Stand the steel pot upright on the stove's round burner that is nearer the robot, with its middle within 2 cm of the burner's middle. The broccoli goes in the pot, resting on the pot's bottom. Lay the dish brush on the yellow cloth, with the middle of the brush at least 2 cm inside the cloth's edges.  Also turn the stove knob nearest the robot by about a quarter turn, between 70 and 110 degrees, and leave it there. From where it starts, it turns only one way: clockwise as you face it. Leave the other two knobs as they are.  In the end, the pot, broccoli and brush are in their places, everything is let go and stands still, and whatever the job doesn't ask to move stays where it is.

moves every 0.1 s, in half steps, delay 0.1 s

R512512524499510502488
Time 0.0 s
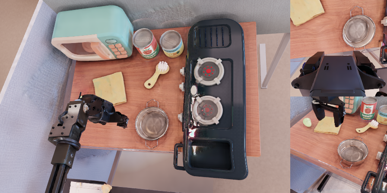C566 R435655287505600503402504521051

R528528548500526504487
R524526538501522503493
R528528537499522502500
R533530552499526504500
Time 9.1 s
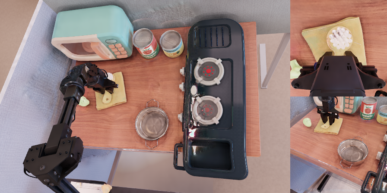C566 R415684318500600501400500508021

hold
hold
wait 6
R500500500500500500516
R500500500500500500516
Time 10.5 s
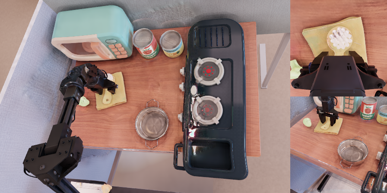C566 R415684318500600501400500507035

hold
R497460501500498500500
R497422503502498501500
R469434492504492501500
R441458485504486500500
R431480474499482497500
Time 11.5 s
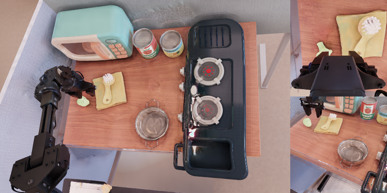C566 R401675314500600500400500494035

R474508490498492499500
R479506494501494498500
R481508494501494498500
R485506494
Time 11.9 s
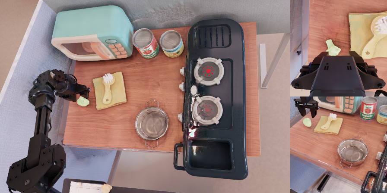C566 R396675312500600500401500488035

R487508495498496499500
R488508497
R487508495500498500500
R491506496
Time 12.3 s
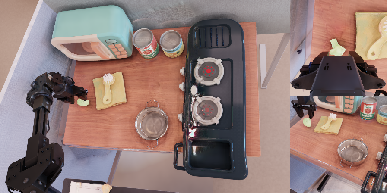C566 R393677311500600500401500486035

R496500499
hold
hold
hold
R501518498498500499516
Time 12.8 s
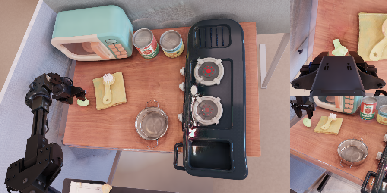C566 R392677311500600500401500485035

R500530500498500499516
R501534498498500499509
R500528496
R501524496
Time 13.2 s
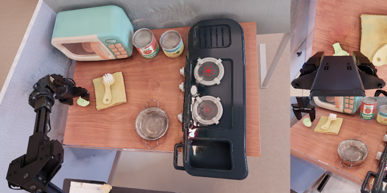C566 R392681311500600501401500485050

R500520496
R501518496
R501518498
R501518498
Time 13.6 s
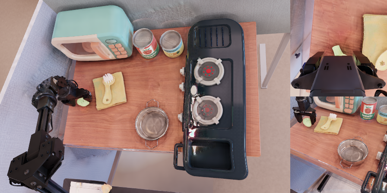C566 R392685312500600501401500485050

R500516496
R500510496
R501506496
R501504496
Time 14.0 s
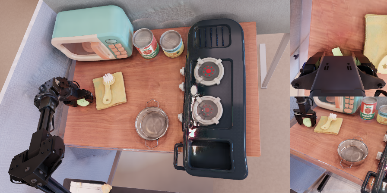C566 R392687312500600500401500485050

R500502496
hold
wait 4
R500500500501500498460
R500500500501500498460
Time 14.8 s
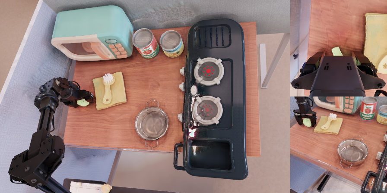C566 R392687311500600500401500485044

R500500500502500501464
R502500501502500501467
R502500501500500500467
R500500500500500500467
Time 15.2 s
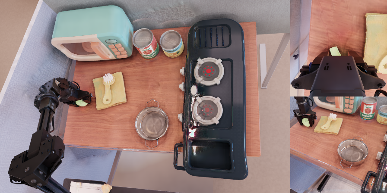C566 R392687311500600501401500485034

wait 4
R515470500
R529440499
R549442492502496501490
R563454489507496503490
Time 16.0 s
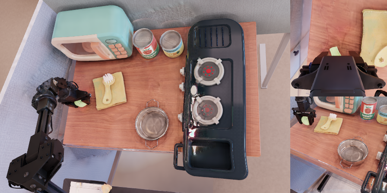C566 R394683310500600500402500482034

R564472485
R563476482
R565480479503500503490
R559482481
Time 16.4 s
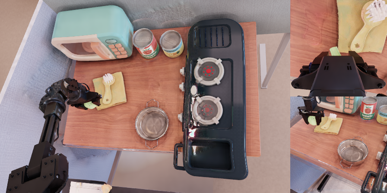C566 R406678305501600500402501480034

R564484481501502503490
R567486479502498501490
R568486480
R567486479504500501490
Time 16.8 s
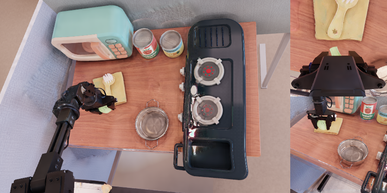C566 R419677301501600500403501478034

R569488478
R565488479
R565490479504502501490
R567492478
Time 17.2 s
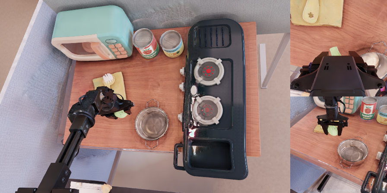C566 R432676296501600500403501475034

R561492482502502501490
R539492490
R530498490
R530502490
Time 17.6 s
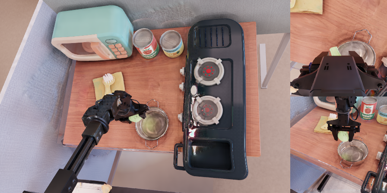C566 R442675293501600500403501475034

R530502490502502501490
R525502493
R520500493
R517500494500500500490
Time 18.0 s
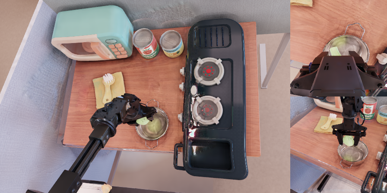C566 R447677291501600500403501474034

R517500496
R517502496
R515502495
R512500496
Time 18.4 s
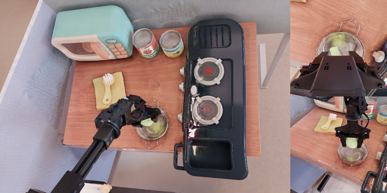C566 R450677290501600501404502474034

R507500499
R504498501
hold
hold
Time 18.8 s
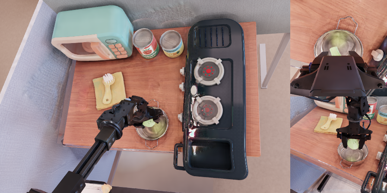C566 R451677289502600500403502474034

hold
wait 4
R500514500
R500528500
R498534495
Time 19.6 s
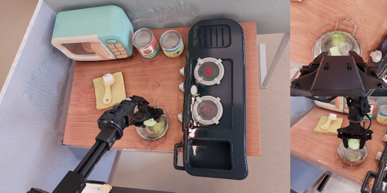C566 R452678290502600502403502474034

R498528495
R497522497
R497520497
R498518495
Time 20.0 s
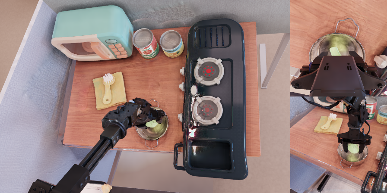C566 R452683290502600502403502474034

R498518495497500503490
R497518497
R498514495
R499508497
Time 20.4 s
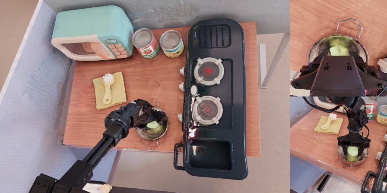C566 R451686290501600501404501474034

R499504497
R499504497
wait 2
R499502497500500500514
R501502498500500500509
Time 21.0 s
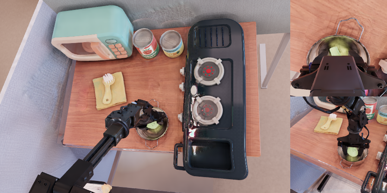C566 R451686289501600501403501474035

R500500500500502500507
hold
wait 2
R504468501501498498500
R505436504501496496500
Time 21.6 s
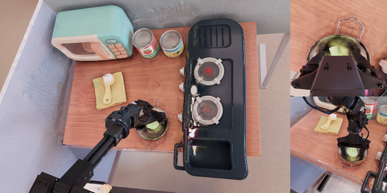C566 R451686289500600500403500474043

R481428499506496485500
R455436493510496474500
R452462491509492478500
R460488492506490485500
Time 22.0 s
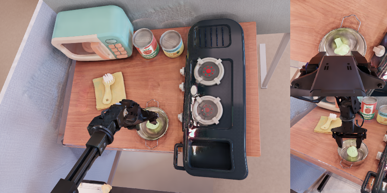C566 R447676288510599503404510476043

R476500495504494489500
R481498499506494491500
R484498498505494493500
R484498498505496493500
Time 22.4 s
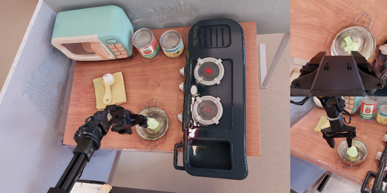C566 R443676286516599505405517473043

R486498498506496491500
R485498500506496491500
R489496500504496495500
R495496502
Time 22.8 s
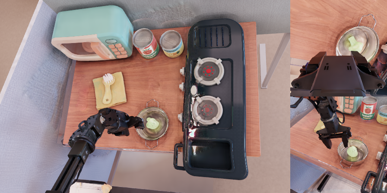C566 R440677285521598506406522473043

R499494504
R499494502
R499496502
R499496502
R499496502
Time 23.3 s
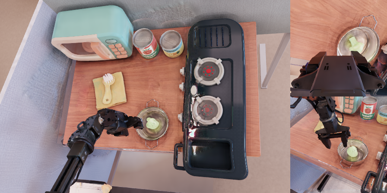C566 R440676285521597507407522472043

hold
hold
hold
hold
R504516500498502499479
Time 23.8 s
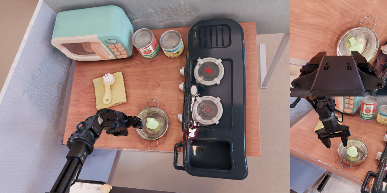C566 R440676285521597508407523472043

R507530499497502501479
R510532496496502500489
R509530493494502500500
R509526495
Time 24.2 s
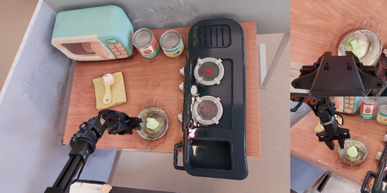C566 R440680286521597509407523471023

R509522495
R509520495
R508520497
R508520497496504500500
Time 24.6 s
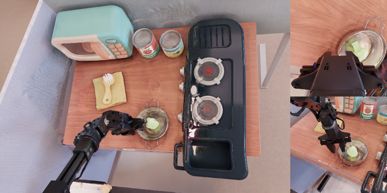C566 R441683286521597509407523471023

R507518494494504500500
R506512496
R505506498
R503504497
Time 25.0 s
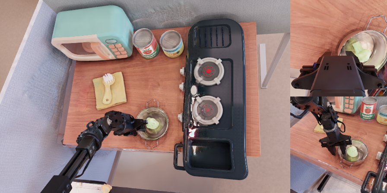C566 R441685285521597507407522472023

R503504497
R505504498
R503504497
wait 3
R500502500500500500477
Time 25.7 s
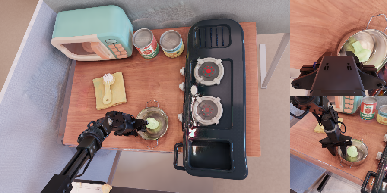C566 R442685285522597506407522472023

R500502500500500500477
R500500500500500500490
R500500500500500500493
R500500500500500500493
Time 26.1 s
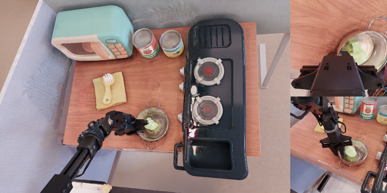C566 R442686285522597506407523472008

R500500500500500500493
hold
hold
hold
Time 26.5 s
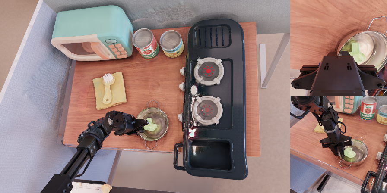C566 R442686285522597506407523472008

hold
R502470501499492502493
R503438503501486503493
R524422505505478504493
R542420508507466503493
R562438508508468501493
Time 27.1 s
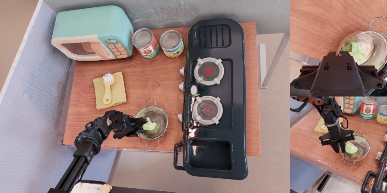C566 R444677283519598505413520455008

R569454506506472500493
R552470504504486501493
R556482505506484500493
R566488507506472500493
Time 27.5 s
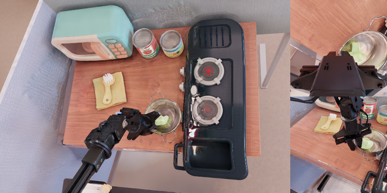C566 R455671283516598509424519438008

R558492506504484500493
R561494505504484500493
R569494506504472500493
R561492505507482499493
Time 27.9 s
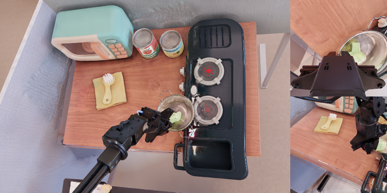C566 R466670283513598513438518424008

R558496502504484500493
R558496502504478501493
R556496499504482501493
R535496499503492499493
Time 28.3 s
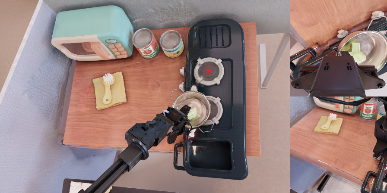C566 R477670283510598517452520415008

R525500503503494499493
R525504508505490498493
R528504505505492498493
R525502503503494497493
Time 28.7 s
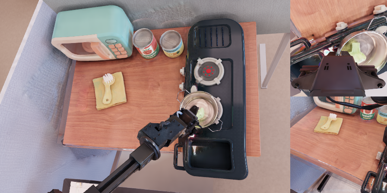C566 R482672282508598517458519411008

R521500506505494498493
R519498507505494498493
R519498506505496498493
R519502507505496498493
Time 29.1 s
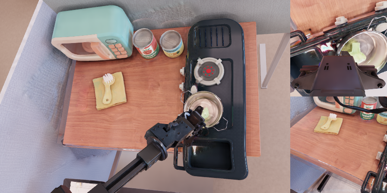C566 R485673282508598518463520409008

R517502505503496497493
R509500504
R503498503
R503498503
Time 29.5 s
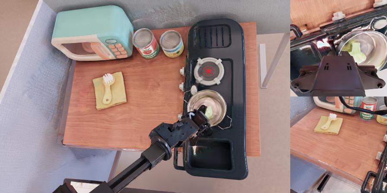C566 R487673283509598520465522409008

R503498503
R503498503
R503498503
R503498503
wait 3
R500498500500500500515
R500500500500500500515
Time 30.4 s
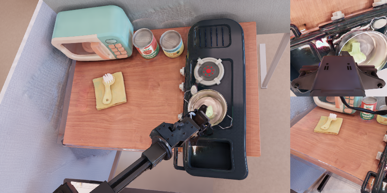C566 R487673283509598520465522409009

R500500500500500500511
hold
hold
hold
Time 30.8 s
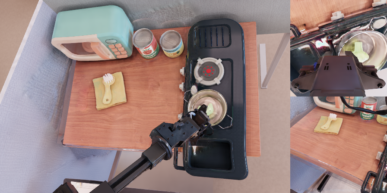C566 R487673283509597520465522409021

hold
R493470495496498500500
R487438490492498499500
R480442503481494494500
R475458514469488492500
R460482525463484496500
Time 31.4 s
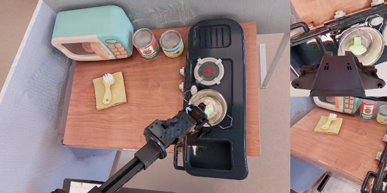C566 R486665282509599511465513407021

R453492531462484493500
R449506531460482497500
R450508532462484498500
R453512531462486498500
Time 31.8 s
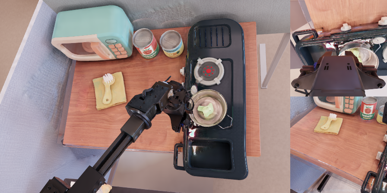C566 R477663286512598485475488404021

R453516531460484497500
R460526529460484499500
R466536525461486499500
R479542515463488500500
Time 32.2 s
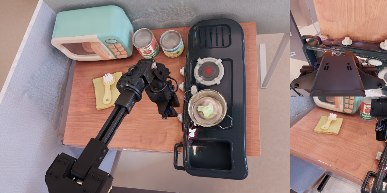C566 R470666291514591460484463409021

R490540509467488502500
R496534505473488502500
R501526503480490501500
R502520501483494500500
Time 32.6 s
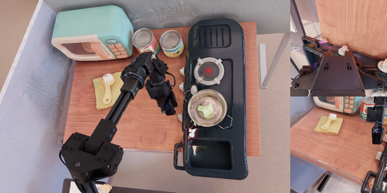C566 R468673293516581444490445417021

R502516501485496500500
R502514501487496499500
R503514499487496499500
R503514499486494498500
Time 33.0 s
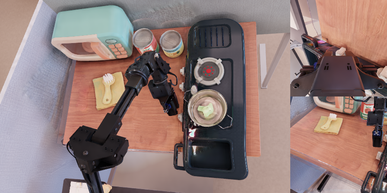C566 R469676293516576437492438422021

R500514500487494499500
R499506502494496500500
hold
hold
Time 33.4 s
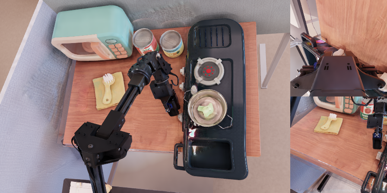C566 R469678293517573434494433426021

hold
hold
hold
hold
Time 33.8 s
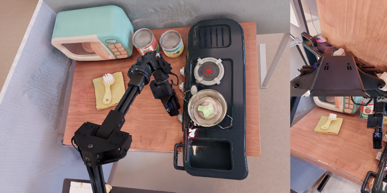C566 R469678293518572433494433426021

hold
hold
hold
R506508491501502498512
R509514484501502498512
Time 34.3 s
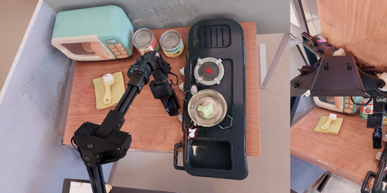C566 R469678293518572433494433426024

R509514482503504497507
R509512484
R508508486
R510506487503504497500
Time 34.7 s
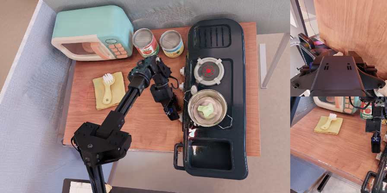C566 R469681291519572433495433426033

R512506487505506498500
R512506487505506498500
R508502490503504497500
R504498495
